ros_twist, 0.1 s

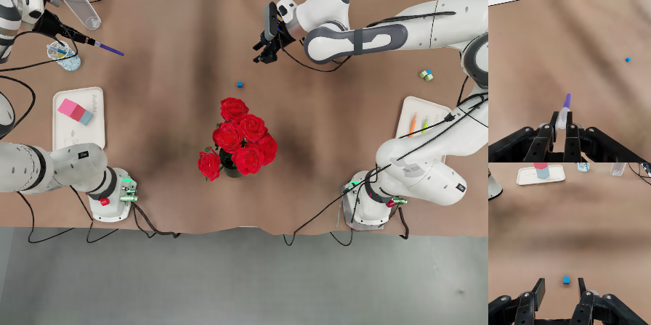R 469 -55 233, -1 64 -77, 100 2 0, 50. L 486 552 278, 19 -51 -84, -58 -75 32, 15. Camera -158 -11 1122, 23 0 -97, 1 -100 0

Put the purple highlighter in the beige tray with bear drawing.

right_twist: {linear: {x: 0.000, y: 0.000, z: 0.000}, angular: {x: 0.00, y: 0.00, z: 0.00}}
right_gripper: {position: 0.050}
left_twist: {linear: {x: -0.007, y: -0.146, z: -0.013}, angular: {x: -0.12, y: 0.09, z: 0.03}}
left_gripper: {position: 0.000}
